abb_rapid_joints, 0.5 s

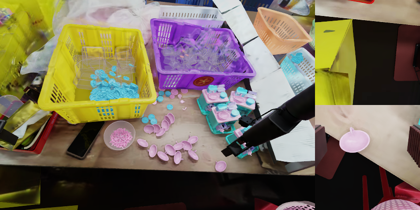R joints -52 61 72 -119 64 121 45, 333 -219 126, 0 2 -100, 47 -88 -2, 68. L joints 51 72 -96 -113 -49 142 -50, 366 465 179, -2 -2 -100, 0 -100 2, 86. Camera 211 83 576, 55 -11 -83, -8 -99 8
T_ROB_R: MoveAbsJ [-51.8,60.9,71.7,-118.9,63.5,121.3,45.3], vmax, fine, tool0;
T_ROB_R: g_MoveTo 68.2;
T_ROB_L: MoveAbsJ [51.1,72.0,-96.3,-113.2,-48.8,142.3,-49.7], vmax, fine, tool0;
T_ROB_L: g_MoveTo 85.6;

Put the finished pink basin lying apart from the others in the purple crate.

T_ROB_R: MoveAbsJ [-51.4,62.3,67.4,-117.5,60.9,118.8,44.3], vmax, fine, tool0;
T_ROB_R: g_MoveTo 69.8;
